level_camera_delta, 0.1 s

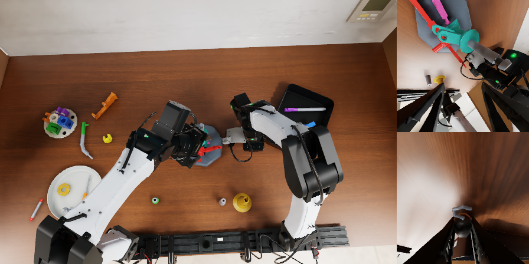R 207 888 302, 26 96 -3, 7 1 100, 26. L 14 724 239, 57 80 20, 46 -51 73, 64. Camera 903, 0 93 37, 100 0 0

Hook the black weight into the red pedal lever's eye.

R495469479489499506474 L500500500500500500501
